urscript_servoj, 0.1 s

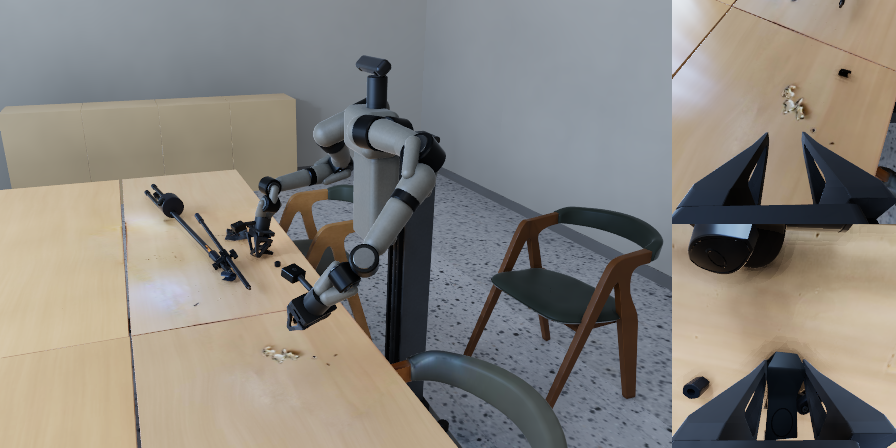R joints 29 54 11 -131 43 71 1, 351 -307 18, 25 5 -97, 24 -97 1, 42. L joints -12 93 -39 -89 41 -21 -49, 396 425 136, 32 -55 -77, -87 -49 -1, 40. Torso joints 690. Base. Camera 704 1616 832, -30 -89 -34, -95 32 0
servoj([0.5000, 0.9356, 0.1986, -2.2862, 0.7508, 1.2339, 0.0249]) # right
rq_move(135) # right
servoj([-0.2085, 1.6247, -0.6862, -1.5596, 0.7134, -0.3669, -0.8495]) # left
rq_move(141) # left
set_torso([0.690])
set_base([0.000, 0.000, 0.0000])

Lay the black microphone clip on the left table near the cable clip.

servoj([0.5126, 0.9356, 0.2442, -2.3206, 0.7702, 1.2700, 0.0249]) # right
rq_move(152) # right
rq_move(138) # left
set_base([0.000, 0.000, 0.0001])
